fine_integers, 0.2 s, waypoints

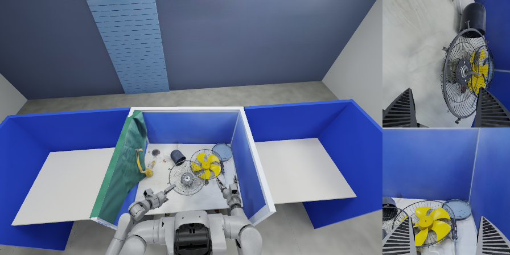R 352 -250 273, 92 2 -39, 2 -100 0, 119. L 305 150 160, 51 -48 -72, 52 -49 70, 119. Camera -115 -13 1421, 63 -1 -77, -5 -100 -3
35177,-24995,27290,-26066,-272,-17266,11914,30496,15020,16019,22113,9492,3853,11884

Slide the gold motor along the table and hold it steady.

35465,-24916,27233,-26049,-326,-17255,11914,30485,15031,16021,22130,9469,3855,11884
